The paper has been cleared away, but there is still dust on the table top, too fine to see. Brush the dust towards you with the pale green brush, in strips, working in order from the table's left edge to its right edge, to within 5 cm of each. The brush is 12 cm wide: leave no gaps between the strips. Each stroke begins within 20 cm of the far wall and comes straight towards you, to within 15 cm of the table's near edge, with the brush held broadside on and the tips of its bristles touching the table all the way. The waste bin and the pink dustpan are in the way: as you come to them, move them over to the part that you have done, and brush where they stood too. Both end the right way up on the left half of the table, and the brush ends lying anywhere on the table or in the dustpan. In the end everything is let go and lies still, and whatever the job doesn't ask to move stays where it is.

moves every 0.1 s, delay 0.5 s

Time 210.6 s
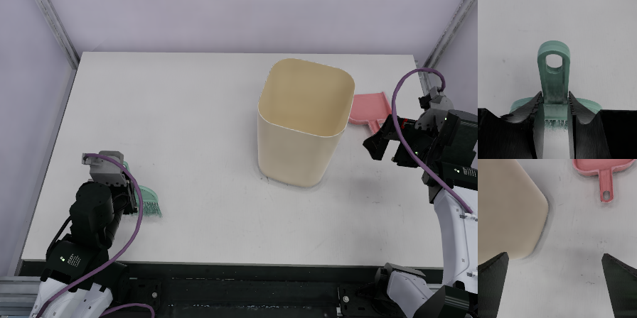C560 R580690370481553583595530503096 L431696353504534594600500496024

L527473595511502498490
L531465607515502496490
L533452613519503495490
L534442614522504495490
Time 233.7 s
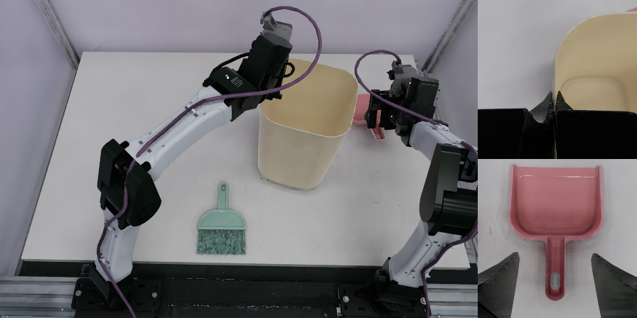C560 R593717410495559581600501505073 L515673406529552580594500467004

L511494510503499495497
L511491511504499494497
L510491510504499494497
L508493508504499494497
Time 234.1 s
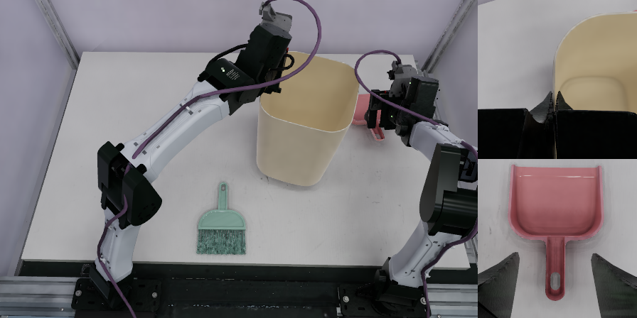C560 R593717410495559581600501505073 L514669405529553580594500466004

L506494505503499495497
L504494504502499496497
L502498502501499497497
hold
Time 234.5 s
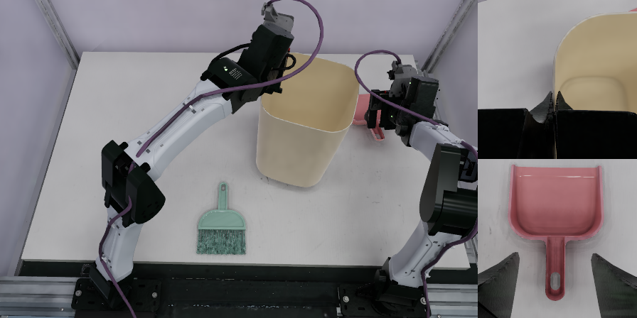C560 R593717410495559581600501505073 L515670406528553580594500466004

hold
L499502499
L498503499
L498504499
